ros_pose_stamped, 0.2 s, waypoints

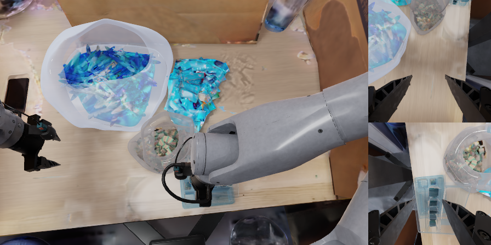R 233 -87 141, 2 8 -100, 99 -11 1, 54. L 349 293 163, 2 -23 -97, -100 -9 1, 70. Camera 94 -31 848, 41 -4 -91, -10 -99 0
right_pose: {position: {x: 0.2326, y: -0.0873, z: 0.1405}, orientation: {x: -0.745, y: -0.666, z: -0.033, w: 0.023}}
right_gripper: {position: 0.0537}
left_pose: {position: {x: 0.3490, y: 0.2932, z: 0.1627}, orientation: {x: 0.734, y: -0.669, z: 0.085, w: 0.081}}
left_gripper: {position: 0.0698}

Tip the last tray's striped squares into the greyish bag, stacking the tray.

right_pose: {position: {x: 0.2302, y: -0.0888, z: 0.1305}, orientation: {x: -0.733, y: -0.681, z: -0.012, w: -0.002}}
right_gripper: {position: 0.0491}
left_pose: {position: {x: 0.3490, y: 0.2930, z: 0.1627}, orientation: {x: 0.733, y: -0.670, z: 0.086, w: 0.081}}
left_gripper: {position: 0.0704}
